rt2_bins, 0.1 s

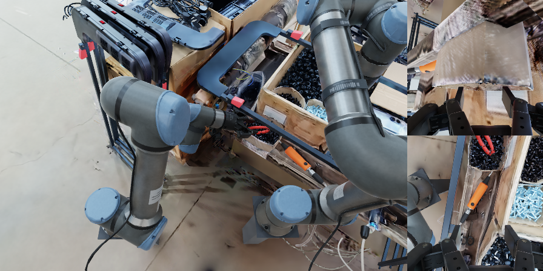R 255 -437 388, -2 2 -100, 90 -44 -3, 59. L 354 -241 114, 7 -88 -48, 99 11 -6, 53. Camera -190 -27 1016, 49 0 -87, -1 -100 -1

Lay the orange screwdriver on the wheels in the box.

0 126 127 117 135 129 156 82 120 143 135 128 129 129 103
